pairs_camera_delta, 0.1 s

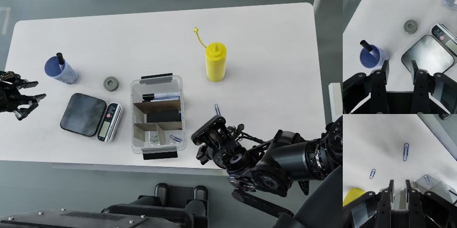R 117 74 756, -9 -12 99, -76 65 1, 23. L -382 -67 725, 39 -23 89, 54 84 -1, 38. Camera 851, -16 -25 -95

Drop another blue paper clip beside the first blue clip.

R: position x=+9 y=+7 z=+10 rotation rx=-0.1 ry=-0.4 rz=+2.1 grip=+1 | L: position x=+0 y=+0 z=+0 rotation rx=+0.0 ry=+0.0 rz=+0.0 grip=+1
